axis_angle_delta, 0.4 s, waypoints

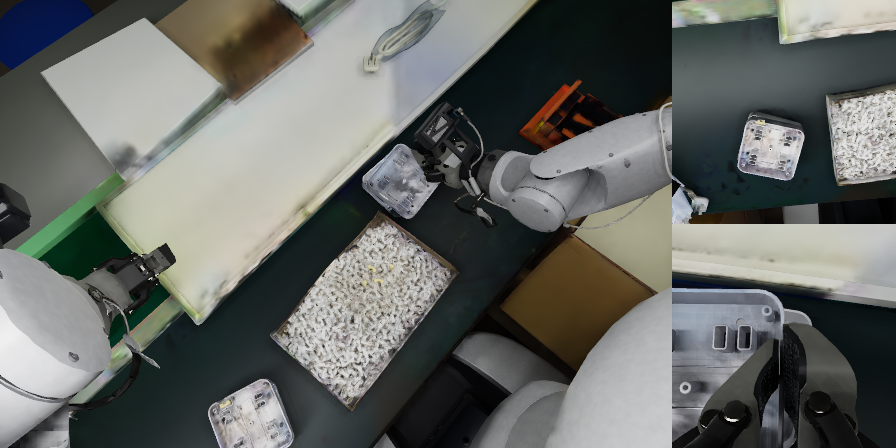R 420 -238 94, 85 6 -52, 10 -99 6, 2. L 475 240 338, 40 -7 -91, -9 -99 4, 121. Camera 254 143 767, 24 -25 -94, -72 -69 0

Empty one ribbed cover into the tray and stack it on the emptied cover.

right position: 1.3 -1.5 -2.1; rotation: 0.33 0.59 -0.74 7.4; gripper: 0.0
left position: 0.0 0.0 0.0
